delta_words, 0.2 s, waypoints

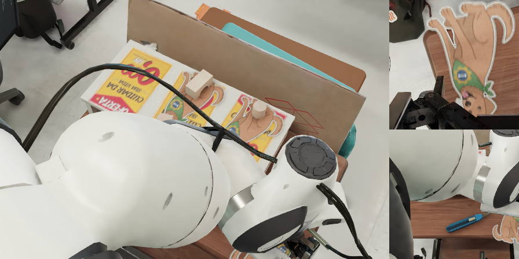R 153 886 278, 0 100 -2, -72 1 69, 82. Camera 962, 0 86 51, 100 0 0

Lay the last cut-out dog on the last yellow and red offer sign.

R right 9 down 13 away 3 tipaway 1 tipright 1 open 1
